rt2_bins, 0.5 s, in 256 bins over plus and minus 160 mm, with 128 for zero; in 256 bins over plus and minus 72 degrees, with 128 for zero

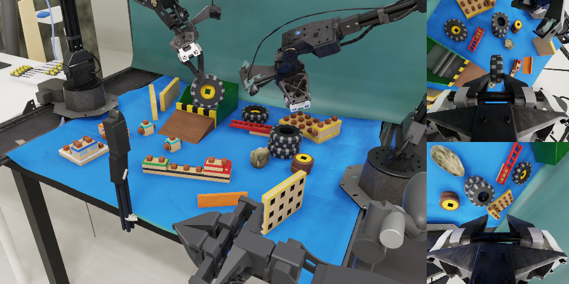R 91 -199 156, 54 8 -84, 66 57 48, 46. L -2 20 206, 8 -47 -88, -79 -56 23, 31. Camera -777 -448 546, 75 42 -51, 49 -87 0

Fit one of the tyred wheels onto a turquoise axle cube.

0 95 158 145 85 110 200 57 128 128 128 128 128 128 255
